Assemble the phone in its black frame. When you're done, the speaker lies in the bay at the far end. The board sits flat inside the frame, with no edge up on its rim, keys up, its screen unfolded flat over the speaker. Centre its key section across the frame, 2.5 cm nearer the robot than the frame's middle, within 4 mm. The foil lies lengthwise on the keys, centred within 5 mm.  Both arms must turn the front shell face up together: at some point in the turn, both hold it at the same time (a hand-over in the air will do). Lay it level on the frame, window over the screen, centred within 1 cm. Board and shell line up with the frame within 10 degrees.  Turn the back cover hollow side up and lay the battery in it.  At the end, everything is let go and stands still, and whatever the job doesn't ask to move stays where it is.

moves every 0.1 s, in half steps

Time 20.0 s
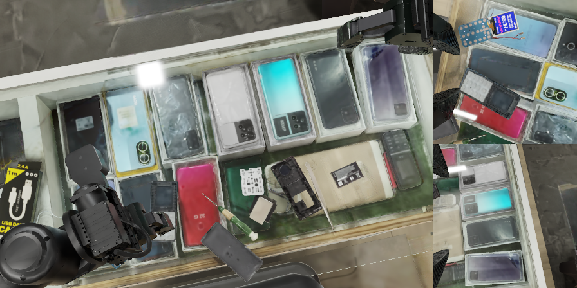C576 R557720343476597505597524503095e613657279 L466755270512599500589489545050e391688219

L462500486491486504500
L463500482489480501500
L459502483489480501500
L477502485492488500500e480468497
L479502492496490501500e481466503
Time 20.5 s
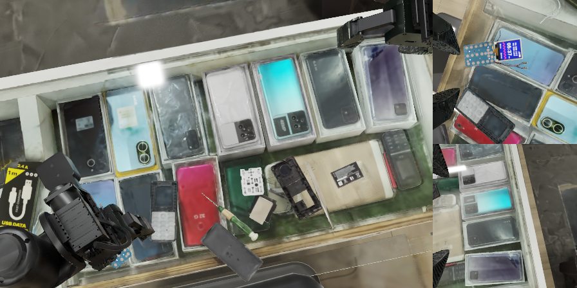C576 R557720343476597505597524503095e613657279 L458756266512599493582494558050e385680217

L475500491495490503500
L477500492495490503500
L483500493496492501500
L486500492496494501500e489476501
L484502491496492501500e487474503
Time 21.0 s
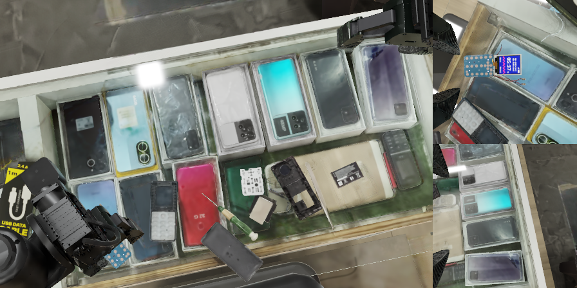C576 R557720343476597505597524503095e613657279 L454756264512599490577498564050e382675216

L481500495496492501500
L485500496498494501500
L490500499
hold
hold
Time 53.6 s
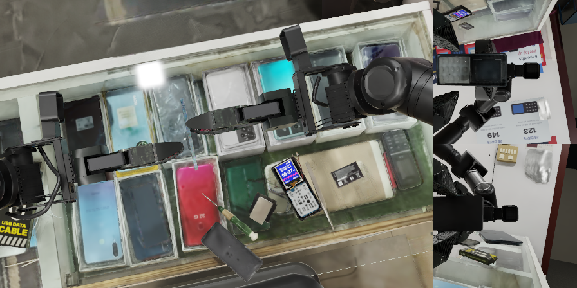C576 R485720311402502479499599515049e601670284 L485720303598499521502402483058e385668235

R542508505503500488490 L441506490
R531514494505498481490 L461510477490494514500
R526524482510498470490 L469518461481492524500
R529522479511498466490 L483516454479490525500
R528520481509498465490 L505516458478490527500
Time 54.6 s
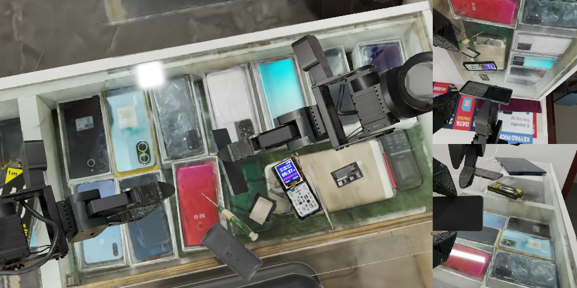C576 R500734302422559481552579531049e613657279 L480732285582549528544413521058e376657215

R525520478511498468490e508496492 L517516459479490525500
R523522475509498467490 L518514457478490527500
R525524476509496465490 L518514457476490527500
R523522477509496465490 L520514458477490525500
R523522477509496467490 L520516456479492525500
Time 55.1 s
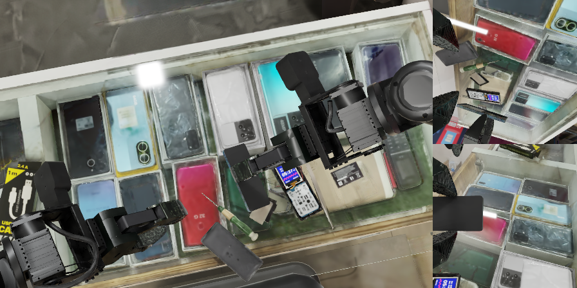C576 R508741297446583486574555538049e613656280 L483738275563574523561434544058e376657215

R521522475509496467490 L523516454479492525500e510530525
R521522475511496466490 L523518452477490525500e515538537
R520522472509496465490 L528516452477490523500
R522524473509496467490 L525516453477492525500
R521524475509494467490 L525518453477492525500
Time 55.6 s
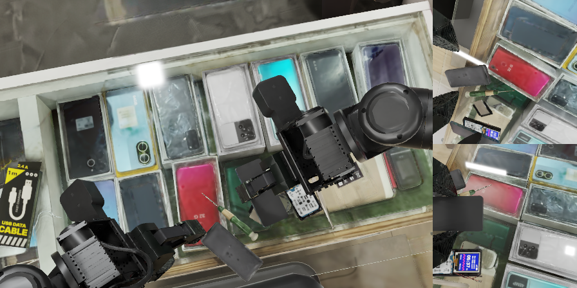C576 R515747292476597493587525543049e608657284 L486743265540591511569462562058e382666227

R520524472509496465490e463526521 L525518455477492525500
R507514481505496481490e476522512 L519510470486496513500
R504512478502496486490 L517508476489498509500e534534534
R514514487505498481490 L507514473485494517500
R510516480503498480490 L516512473486494515500
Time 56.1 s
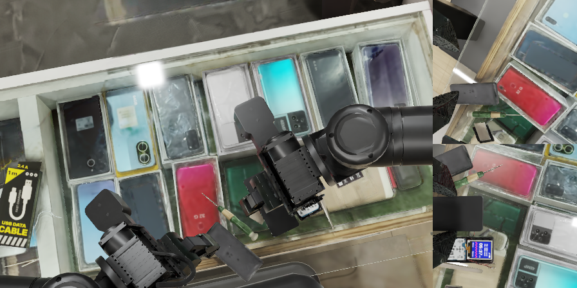C576 R519751288495600499589505546049e601661288 L488746257526597500570482569058e391675240

R504510485501498488490 L510508484492498508500
R498504491 L508506488494498507500
L504508486494496509500e528494541
Re498484508 L508508486494498509500e531490546
Re495480509 L502504494495500509500
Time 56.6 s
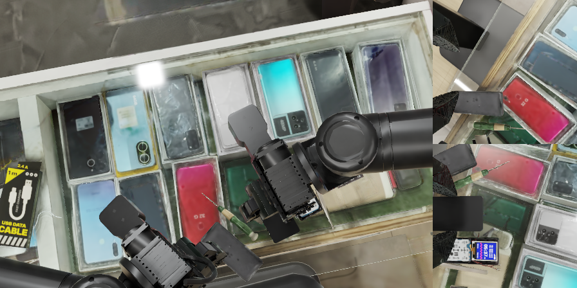C576 R520752286500600499589500546049e599661289 L490748253517598493568493573058e400677250

R501496504 L502504492494498509500
L504506493494496509500
L504506493497498505500e524484533
L501502496e512480524
L498498506
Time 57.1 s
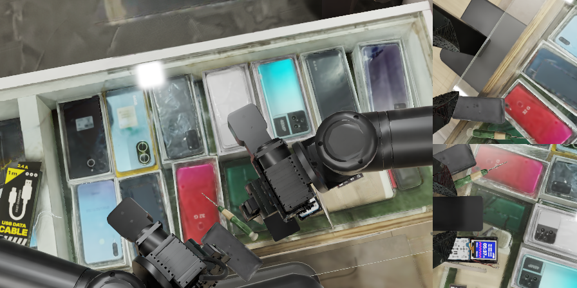C576 R520752287500600499589500546049e598660290 L491749251513599489567499574058e405676256

L499500504
hold
hold
hold
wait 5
R522508518
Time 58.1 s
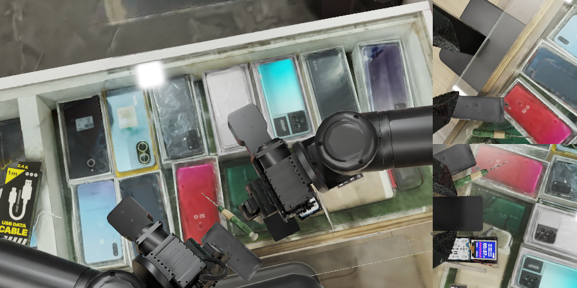C576 R520752287500600499589500546049e598660290 L491749251513599490567499574058e405675256

R544516535
R542514536
R535516530
R534518528
R536520528
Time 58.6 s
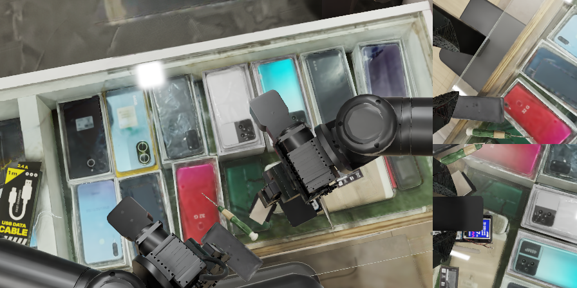C576 R528756293500600499588501547049e603658287 L491749251513599490567499574058e405675256

R529516524
R521510516
R512512509
R507516506
R508518502
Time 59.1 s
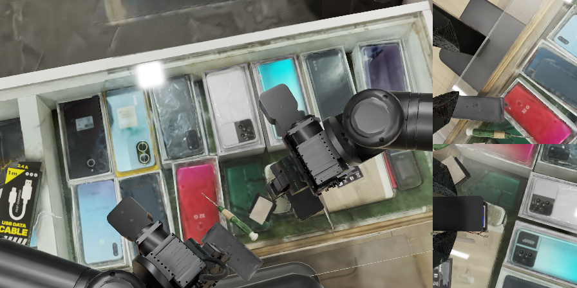C576 R532759297500600499589500546049e604658287 L491749251513599490567499574058e405675256

R506516500
R504516499
R504516501
R504516501
R504510501
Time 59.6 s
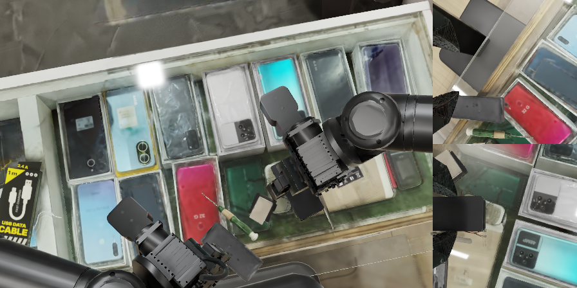C576 R532763297500600499589500546049e604659287 L491749251513599490567499574058e405675256

R504504499
R502502501
hold
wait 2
R502502501500500500514
R502502501500500500511
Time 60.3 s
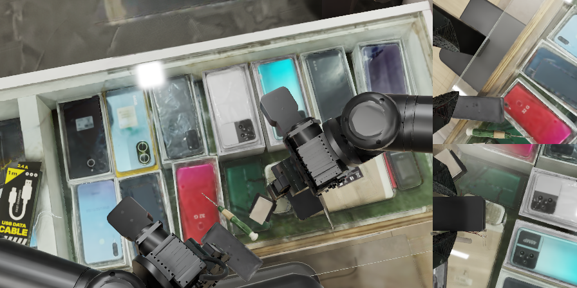C576 R533763297500600499589500546053e604659287 L491749251513599490567499574058e405675256

R502500501500500500508
hold
hold
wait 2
L523512508
L548524515
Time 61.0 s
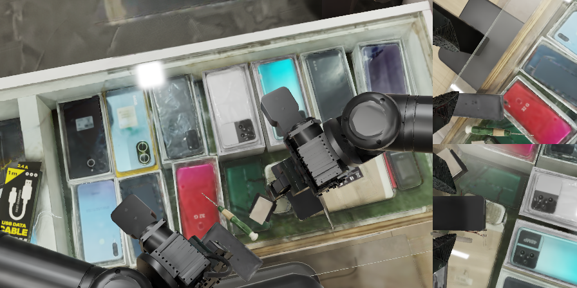C576 R533763297500600499589500546059e604659286 L493751253512599490567499574058e408676257

L564532517
L564534515
L553528512
L544526508
L535526507
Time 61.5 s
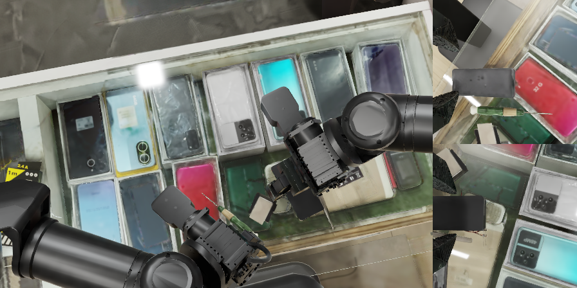C576 R533763297500600499589500546059e604659286 L506759257513599490567499574058e420682262

L530524504
L524520502
L516510500
L509510498
L507514498500498500500
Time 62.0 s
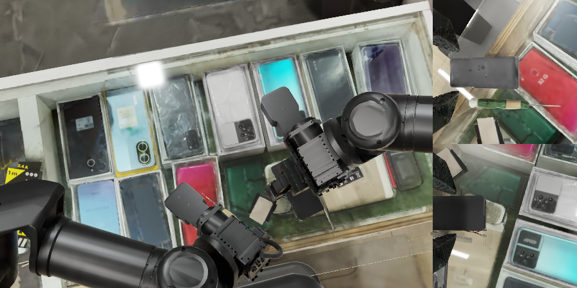C576 R533763297500600499589500546059e604659286 L510762258513599490567499574058e424685262

L505516495
L505514495
L505514497
L505512495
L503510495
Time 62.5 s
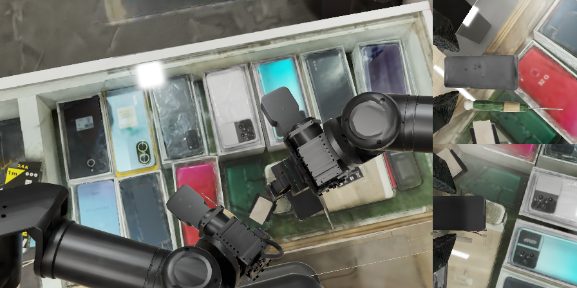C576 R533763297500600499589500546059e604659286 L510766258512599490566499575058e425686261

L503506495
L503502497
L503500497
L503500497
L503500497
L503500497
L503500497
hold
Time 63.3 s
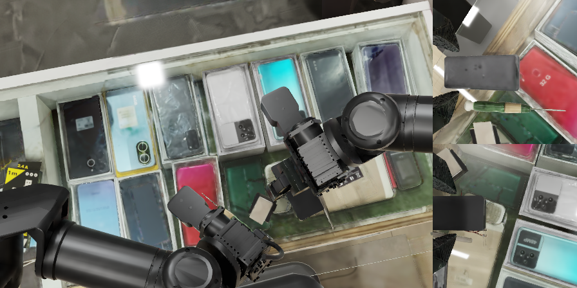C576 R533763297500600499589500546059e604659286 L511767258512599490567499575058e425687261

hold
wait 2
L500500500500500500477
L500500500500500500477
L500500500500500500483
L500500500500500500490
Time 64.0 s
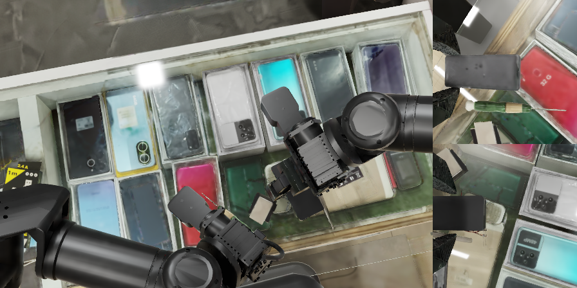C576 R533763297500600499589500546059e604659286 L511767258513599490567499575047e425687261

L500500500500500500490
L500500500500500500490
R498466499499500502500 L499464502
R498430501 L499428502
R488422513497502518500 L496412522510508484490
R480432520493502533500 L489418534519512474490
R487452524493504535500 L475442539520512472490
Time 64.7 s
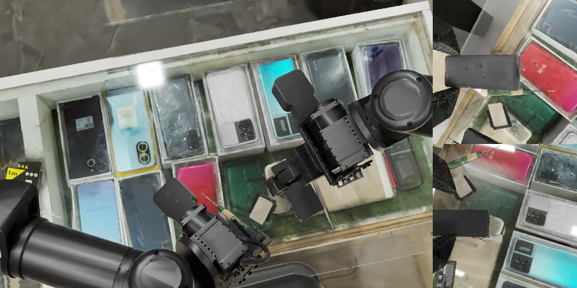C576 R529749297484598494587517546059e610653282 L510751261524597496570486570047e415680259

R487466525493506535500 L479460538520514470490
R486474521491506535500 L473472540522512471490
R488476522491504533500 L473474538522512471490
R487476519491504533500 L473476538520512472490
R487476519491504535500 L473476540520512472490
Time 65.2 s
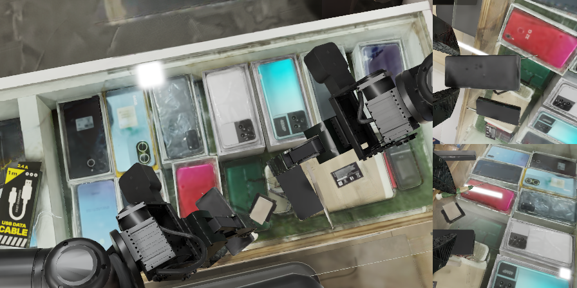C576 R524742302455588487578546542059e617651277 L506744269548587508570456556047e393673244

R487476517491504535500 L470478542522512473490
R487478517489506534500 L468480541521512475490e456474434
R486478515489504534500 L468480543519510474490e466480443
R488478515491504535500 L470480542520510472490
R485478517491504535500e502522492 L471482540520512472490
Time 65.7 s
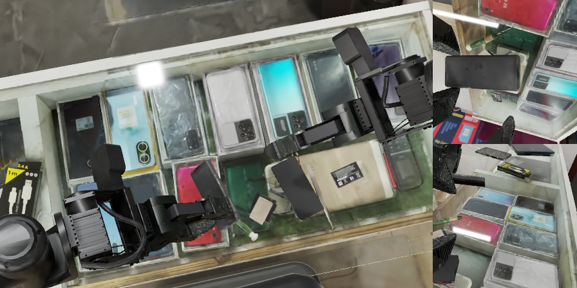C576 R519733306425564481556575535059e619652274 L501736279574566515559426534047e382666229

R485480517489504534500e497526497 L471480540520512472490
R484482512489504534500 L468480543522512473490
R482482512489502534500 L470480544521512475490
R482480514489502534500 L470480544519512474490
R479480515489504534500 L474478543522512473490
